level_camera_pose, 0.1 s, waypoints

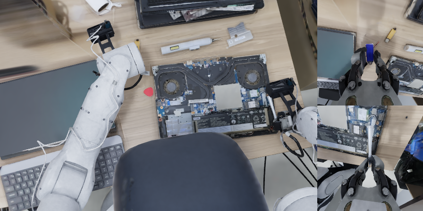R 348 1145 137, -18 97 14, 95 13 29, 8. L -118 1148 314, -12 95 27, 92 0 40, 19. Camera 1216, 0 99 16, 100 0 0
R587786284482597514595513529008 L470787328488595527592500540019

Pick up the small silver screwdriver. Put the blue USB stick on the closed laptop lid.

R577785287472595513593523530000 L466786327487595528590500543007
